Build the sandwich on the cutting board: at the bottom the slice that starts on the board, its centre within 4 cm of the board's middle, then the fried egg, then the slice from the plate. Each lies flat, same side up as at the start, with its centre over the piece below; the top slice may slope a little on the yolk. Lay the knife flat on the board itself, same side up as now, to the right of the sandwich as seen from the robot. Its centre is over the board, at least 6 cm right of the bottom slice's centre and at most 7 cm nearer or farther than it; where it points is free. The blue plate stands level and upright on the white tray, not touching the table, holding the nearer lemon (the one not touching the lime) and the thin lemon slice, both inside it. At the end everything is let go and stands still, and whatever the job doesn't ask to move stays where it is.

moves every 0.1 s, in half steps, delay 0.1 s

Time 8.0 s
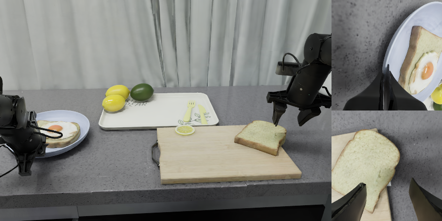C525 R577586413497594534599507492055 L423600399490581558487441580002

L512462473488506497527
L511462483492506497517
L508464495
L504468502506502498500
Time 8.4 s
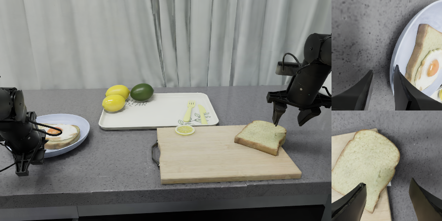C525 R577586413497594534599507492055 L424599394492586550488449585027

L504470504508502499500
L504470504508502499500
L502470504508502501500
L502476504508500501500
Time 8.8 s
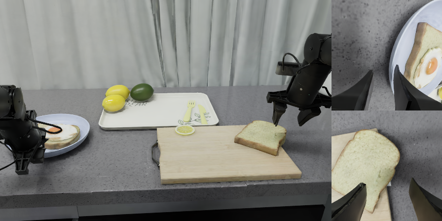C525 R577586413497594534599507492055 L425597395493585552488448584027

L500486502
L500494502
hold
hold
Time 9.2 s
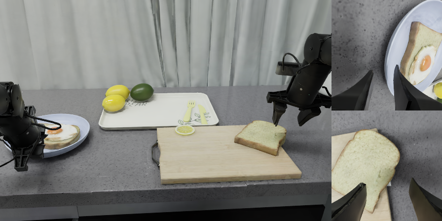C525 R577586413497594534599507492055 L425595395493584553488446583027

hold
L495500512504498500500
L490500519506496500500
L490510525506498500500
L492522527
L494524522
L497524518
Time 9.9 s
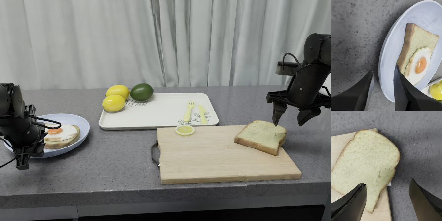C525 R577586413497594534599507492055 L424596398492583556487444582027

L497526514
L497528514
L497524510
L497524510
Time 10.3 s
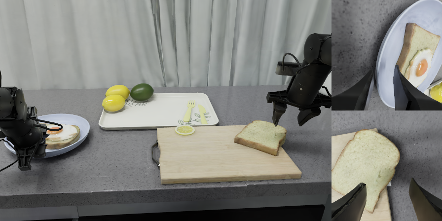C525 R577586413497594534599507492055 L423598400492582556488443581027

L497524510
L499524508
L500520506
L500518504
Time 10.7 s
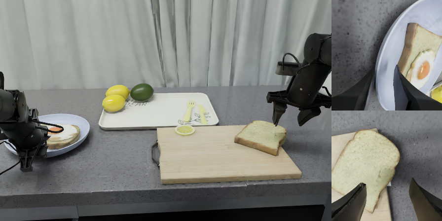C525 R577586413497594534599507492055 L423600402492582556487443581027

L500516502498500502473
L500514502498500502473
L500510502500500502487
L498506502
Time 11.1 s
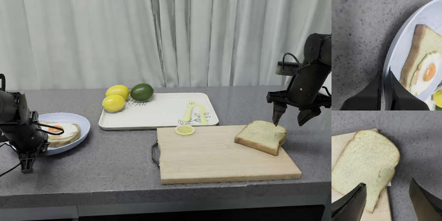C525 R577586413497594534599507492055 L423602401492583555486444582005

L500504504
L500504504
L500502504
hold
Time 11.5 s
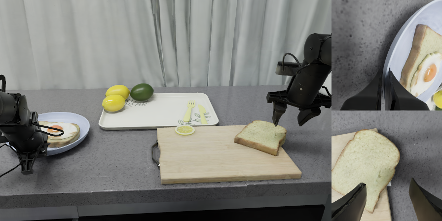C525 R577586413497594534599507492055 L422602402491583555486444582005

hold
hold
hold
hold
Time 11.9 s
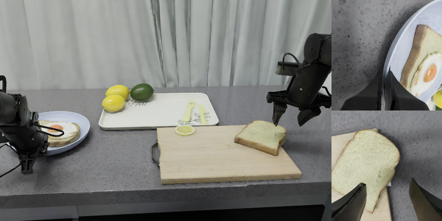C525 R577586413497594534599507492055 L423602402491583556487444582005

hold
L502492498
L502482498
L519476488500506500496
L534470479500510500496
L555474466502516498496
L568478459504522498496
